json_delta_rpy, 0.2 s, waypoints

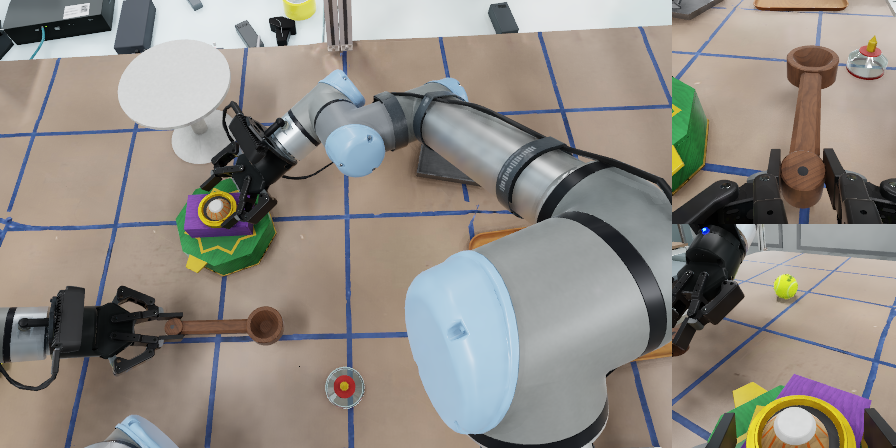R 524 229 118, -46 79 -41, 86 50 0, 83. L 319 280 97, 13 -84 -52, -99 -15 0, 31. Camera 180 -19 796, 41 4 -91, -2 -100 -5

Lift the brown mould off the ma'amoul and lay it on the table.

{"right": {"position": {"x": 1.2, "y": -1.8, "z": 2.1}, "rotation": {"roll": -0.1, "pitch": 0.1, "yaw": 0.0}, "grip": 0.96}, "left": {"position": {"x": 0.1, "y": 0.1, "z": -2.2}, "rotation": {"roll": 0.1, "pitch": -0.3, "yaw": -0.3}, "grip": 0.23}}
